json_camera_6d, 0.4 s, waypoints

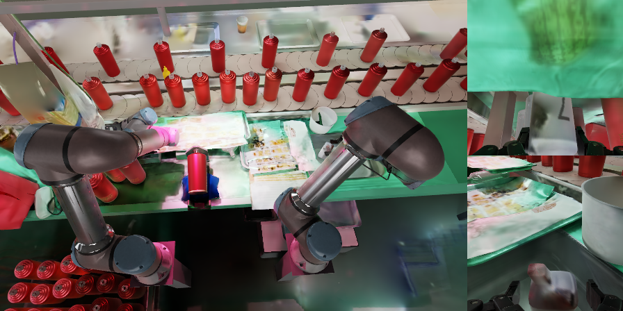R 474 -39 1266, -68 -1 73, 50 -73 46, 78. L -615 -68 1195, -85 32 41, 7 85 -52, 55. Camera 1072, -1 -52 -86
{"right": {"position": [0.474, -0.039, 1.266], "rotation": [-0.529, -0.685, -0.501, 0.505, -0.728, 0.464], "gripper": 0.078}, "left": {"position": [-0.615, -0.068, 1.195], "rotation": [0.519, 0.411, 0.749, 0.070, 0.854, -0.516], "gripper": 0.055}}

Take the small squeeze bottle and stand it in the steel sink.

{"right": {"position": [0.465, -0.054, 1.239], "rotation": [-0.530, -0.684, -0.501, 0.504, -0.730, 0.462], "gripper": 0.078}, "left": {"position": [-0.595, -0.070, 1.171], "rotation": [0.473, 0.409, 0.780, 0.100, 0.855, -0.509], "gripper": 0.015}}
